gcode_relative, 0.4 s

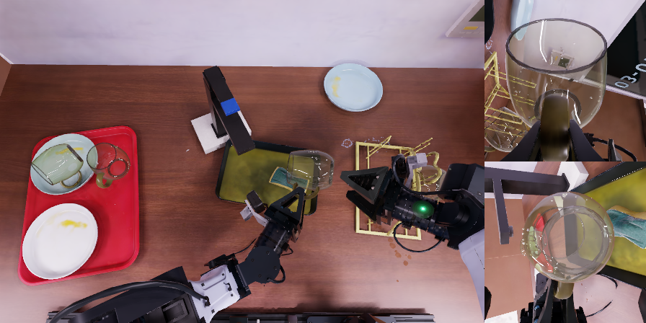R 295 -219 193, 47 76 -44, -14 -43 -89, 95. L 286 -123 156, 84 -54 -1, 17 25 95, 17. Camera 149 -1 707, 36 1 -93, 2 -100 0

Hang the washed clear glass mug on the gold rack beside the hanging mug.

T1 G91 G1 X5.9 Y-4.3 Z5.7 A3.6 B1.9 C-3.7 S95.5
T2 G91 G1 X-0.2 Y-1.4 Z-0.5 A-1.1 B0.6 C0.3 S0.0
